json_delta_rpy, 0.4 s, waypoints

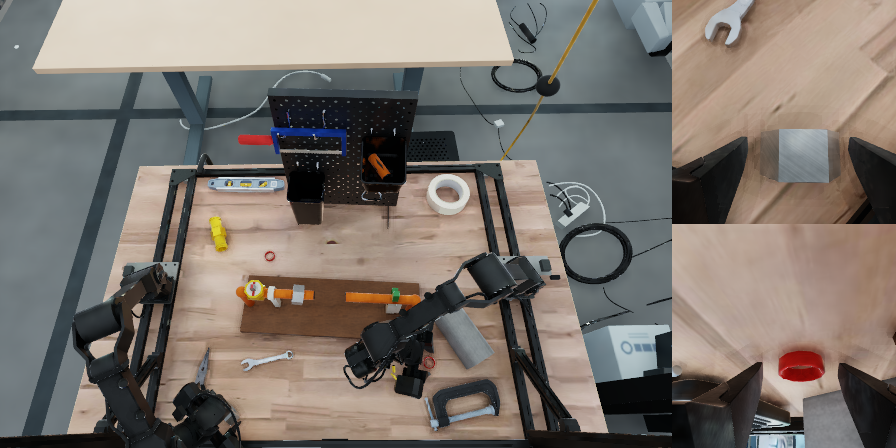R -185 -228 14, -16 -58 -80, 96 -27 0, 47. L -295 246 27, 34 -36 -87, -72 -70 1, 63. Camera -314 -31 1029, 45 2 -89, 0 -100 -3

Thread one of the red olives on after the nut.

{"right": {"position": {"x": 0.0, "y": 0.0, "z": 0.2}, "rotation": {"roll": -0.1, "pitch": 0.0, "yaw": -0.1}, "grip": 0.58}, "left": {"position": {"x": -0.4, "y": -0.5, "z": -3.8}, "rotation": {"roll": 0.0, "pitch": 0.0, "yaw": 0.1}, "grip": 0.80}}
